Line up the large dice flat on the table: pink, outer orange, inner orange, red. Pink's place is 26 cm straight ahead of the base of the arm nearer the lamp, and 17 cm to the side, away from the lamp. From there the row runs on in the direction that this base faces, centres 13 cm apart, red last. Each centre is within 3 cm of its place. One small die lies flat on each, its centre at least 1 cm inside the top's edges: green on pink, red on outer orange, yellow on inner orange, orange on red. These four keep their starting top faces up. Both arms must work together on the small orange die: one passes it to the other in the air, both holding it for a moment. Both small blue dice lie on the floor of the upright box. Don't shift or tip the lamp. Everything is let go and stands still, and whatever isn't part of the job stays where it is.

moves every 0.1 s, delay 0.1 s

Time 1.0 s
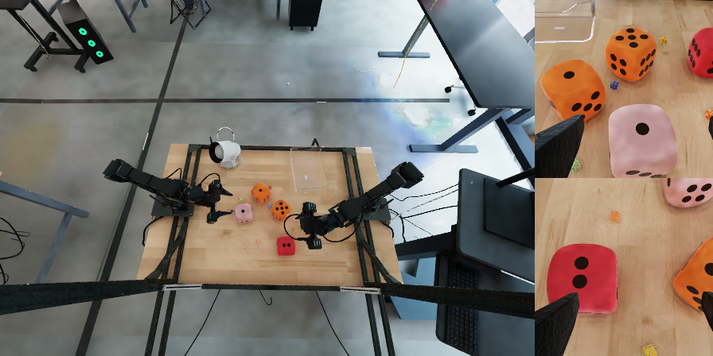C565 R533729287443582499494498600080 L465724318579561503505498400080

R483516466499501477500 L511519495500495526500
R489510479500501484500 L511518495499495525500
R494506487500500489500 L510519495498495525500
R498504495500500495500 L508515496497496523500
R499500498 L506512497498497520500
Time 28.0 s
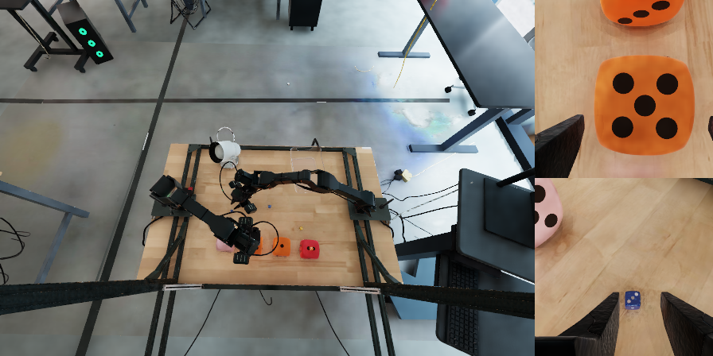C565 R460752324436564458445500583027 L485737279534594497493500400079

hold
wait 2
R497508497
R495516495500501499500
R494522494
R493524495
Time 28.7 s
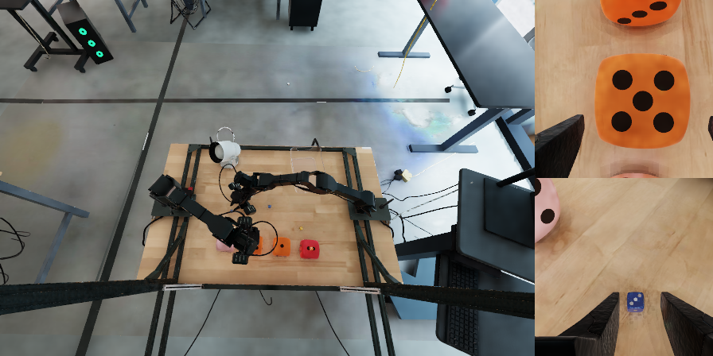C565 R459756323436564458445500583027 L485737280534594497493500400079

R494517497
R496510498
R498504500500501500481
R499501500500501501481
R500502501500500500489
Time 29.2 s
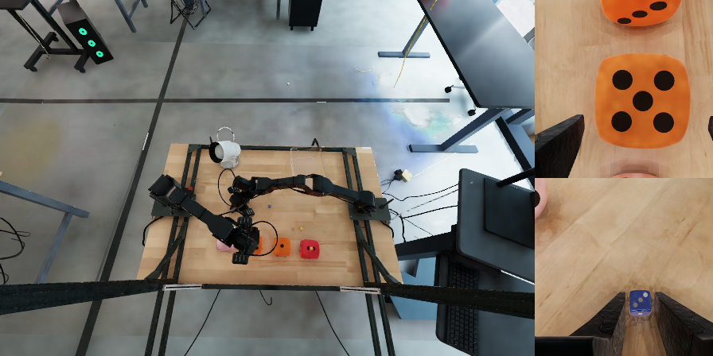C565 R457762322436564458446500584013 L485737280534594497493500400079

hold
R500498501
R501495500
R501486500
R501478500
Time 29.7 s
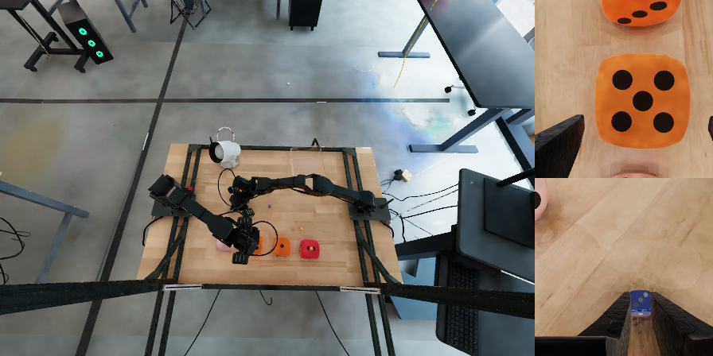C565 R458760322436565458446500584013 L485737280534594497493500400079

R500484501
R499494501
hold
hold
hold
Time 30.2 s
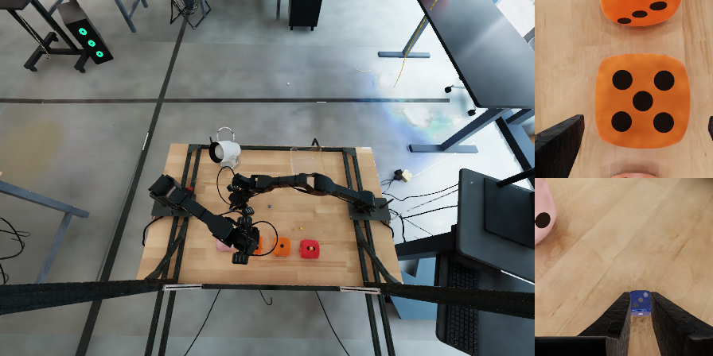C565 R457756322436564458446500584013 L485737280534594497493500400079

hold
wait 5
R509497505501502499490
R517494510501503498490
R529490518502505497490 L504502511500498500485
R537485524502506497490 L507504521500497500485
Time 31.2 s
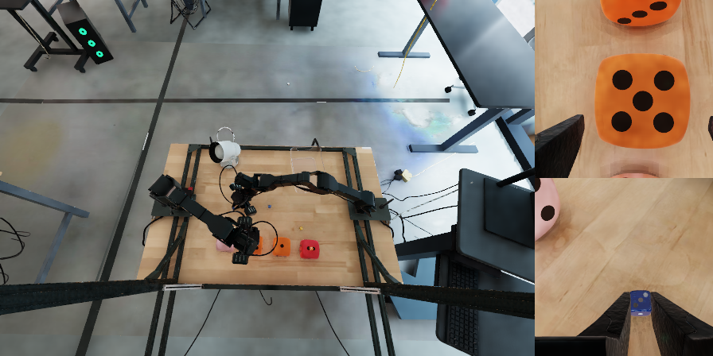C565 R464753325436567461448500586013 L485737281534594498494500400074

R545483528503506496490 L512507537500494500474
R549481530503506495490 L514509547501493500482
R551480532502507495490 L517511557501492500474
R551481531502507495490 L519512562501493500483
R551481531502507495490 L519512564500493499485
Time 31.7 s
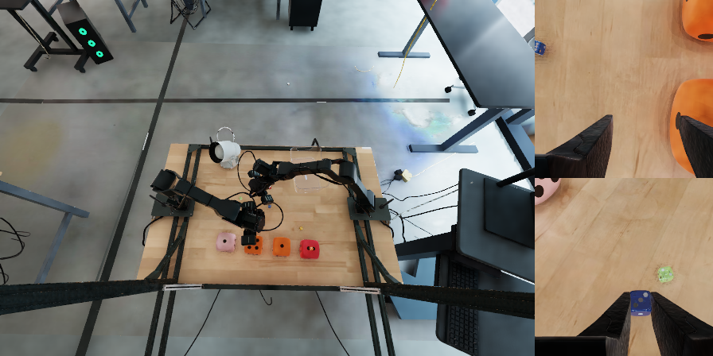C565 R485744338437572470457500590013 L491741302534594502505500400038

R551481530502506495490 L519512564500492499494
R552482531502506495490 L518512564501492500500
R551482531502507495490 L519512564501492500500
R552484531502507495490 L519510564500493500500
R553486532502507495490 L519510565500492500500
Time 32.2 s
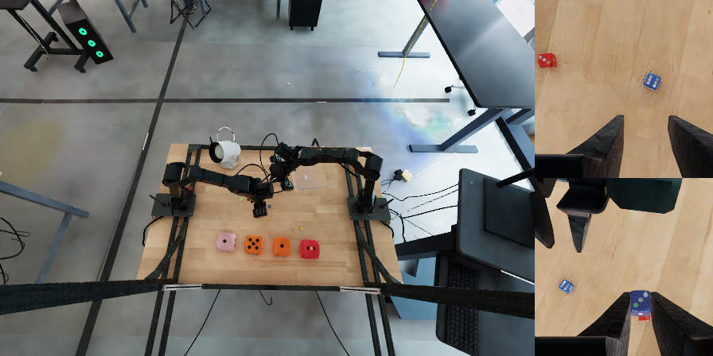C565 R513733355441579481469500595013 L501748337533594507520500402028

R553490532502506495490 L515509553500493500500
R554495532502506494490 L513507543501494500500
R552509531501507494490 L509504526500496500500
R550521530501507495490 L505502516500497500500
R537539523501506495504 L502501507
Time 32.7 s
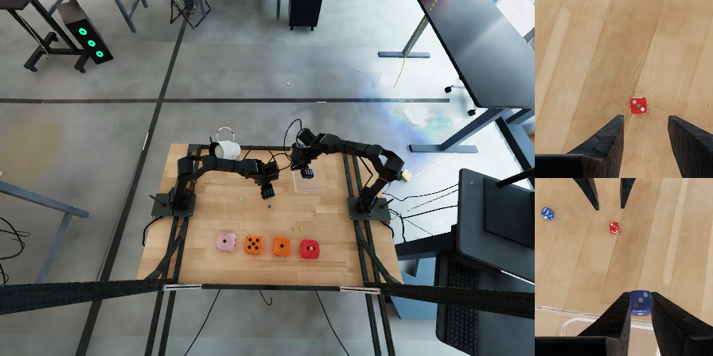C565 R539733371447584490481500598013 L506751355532594510529500404028

R526551517501506495490 L501501502
R513551509501505495500
R507545505500506496490
R502532503501504497490
R501524501500503498504
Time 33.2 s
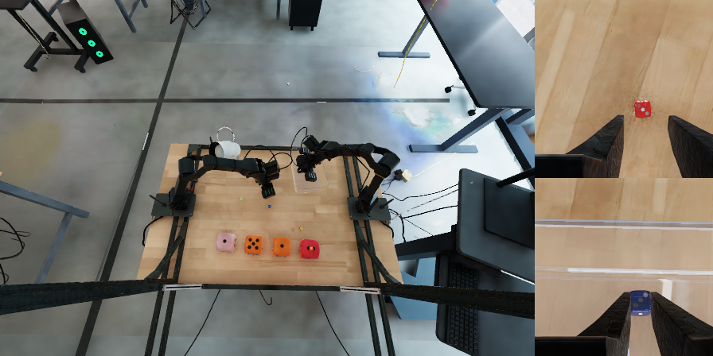C565 R546755375452588495489500599013 L506752356532594510529500404028

R500514501
R501509500500501500490
R501503500500501500515
R500501500500500500515
R500499500500500500512
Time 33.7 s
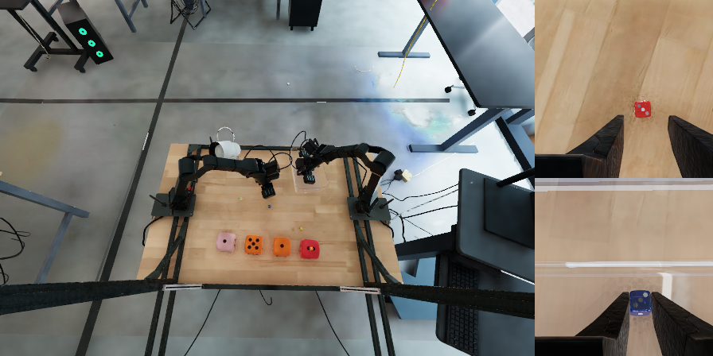C565 R546759375453588496490499600025 L506752356532594510529500404028

hold
R500490500
R500481500
R500465500
R501454499
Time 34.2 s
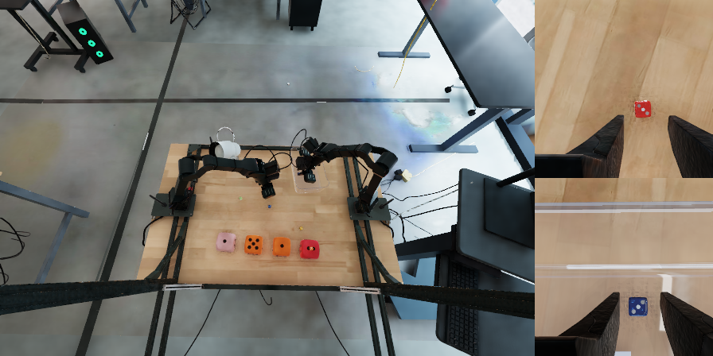C565 R546752375453588496490500600026 L506752356532594510529500404028

R501448500
R501448500
R501469500
R500490499
hold
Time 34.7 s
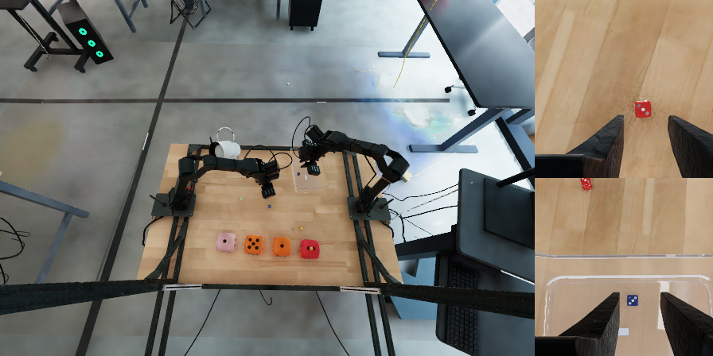C565 R546734375453588496490499600026 L506752356532594510529500404028

hold
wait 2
R501493495500496499500 L502508500500499499500
R501485490500493498500 L503516500500497500500
R500486474501488498500 L503523500500495500500
R499491459501486498500 L504523500500495500500
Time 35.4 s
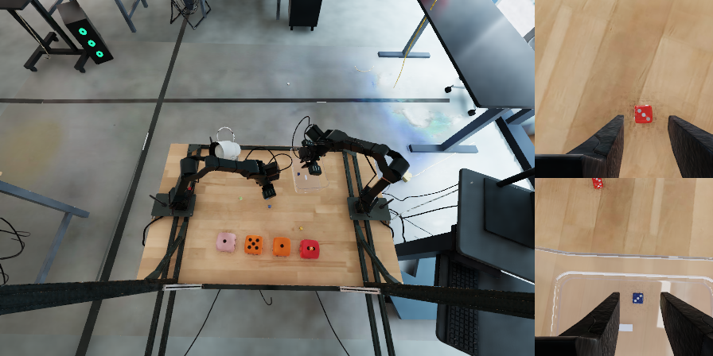C565 R547730371455589492482499598026 L507757356532594511533500405028

R500501447501484498500 L503517500500497500500
R500506444501483498500 L501511500
R500511443501482497500 L500505500500500500480
R499512443501482498500 L500503500500500500480
R500514443501483498500 L500502500500500500489
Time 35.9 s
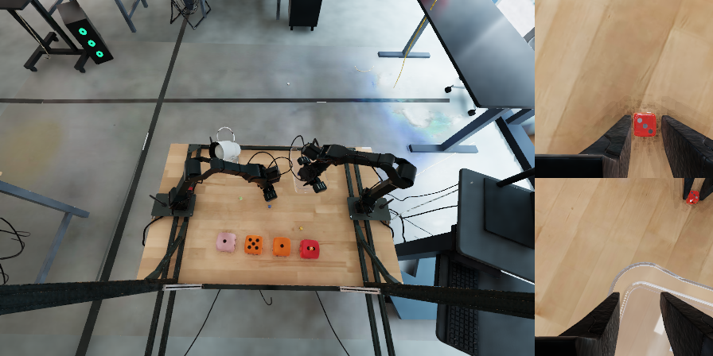C565 R546732346462591482456500590026 L508762356532594512535500406016

R500516444501483498500
R500518445502483498500 L499498500
R500519444502483498500 L499495500
R500522445502483498500 L499486500
R500523447502483498500 L499478500
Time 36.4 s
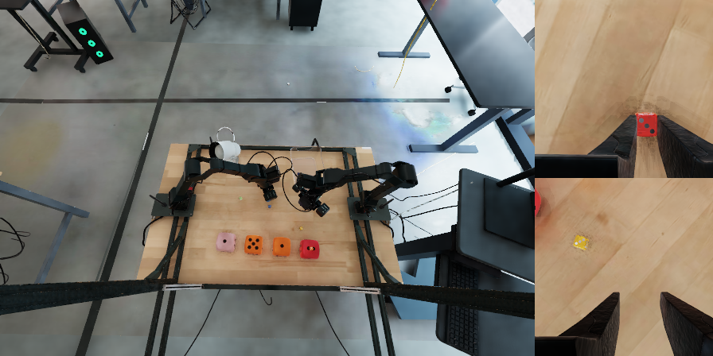C565 R547742315473593474429499570026 L507760356532594512535500406013

R500522457502485498500 L500483500
R500521467502486499500 L500494500
R500516482501490500500
R500512491501493500500
R500506498
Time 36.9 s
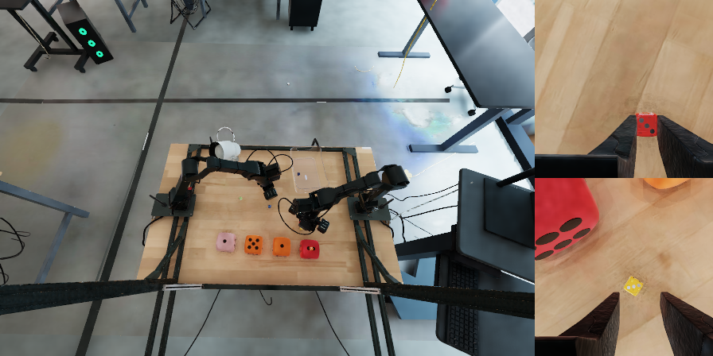C565 R547751301480594472416499555026 L508756356532594512535500406013

hold
hold
hold
hold
L497499489500502500490
L495497479500504500490
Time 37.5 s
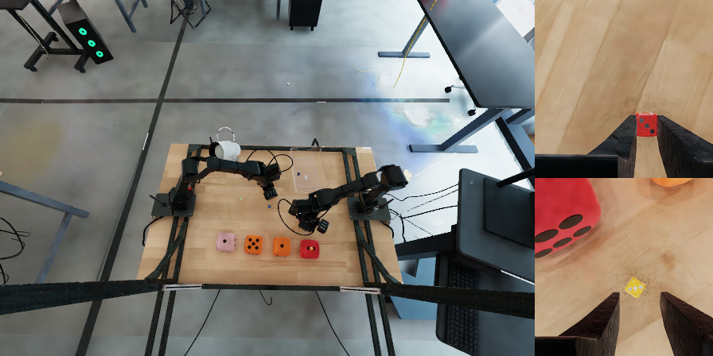C565 R547752301481594472415499553026 L507756355532594512535500406013

R499502500500494500500 L491494464500506501504
R499504500500487500500 L488491455499507500500
R499506500500480500500 L485489445499508500490
R500507499501477500500 L483489441499508500490
R499507499501476500500 L484486439500508500504
